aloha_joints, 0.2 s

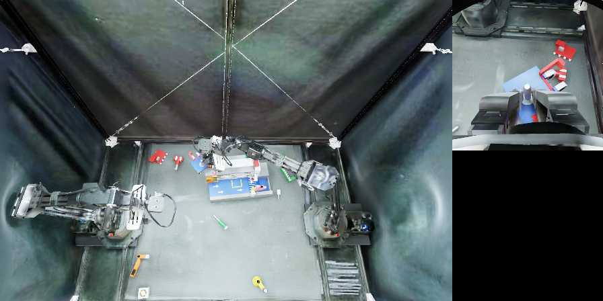R joints -32 25 -19 35 50 -51, 231 96 198, -8 70 -71, 100 10 -2, 9. L joints -1 -43 32 1 83 -1, 3 282 253, 0 -30 -96, 100 -1 0, 48. Camera -204 28 1219, 43 -3 -90, -1 -100 3
[-0.016, -0.749, 0.562, 0.011, 1.457, -0.018, 0.79, -0.559, 0.443, -0.333, 0.617, 0.870, -0.891, 0.15]

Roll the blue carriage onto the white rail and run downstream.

[-0.016, -0.749, 0.562, 0.011, 1.457, -0.018, 0.78, -0.559, 0.438, -0.327, 0.618, 0.863, -0.891, 0.00]
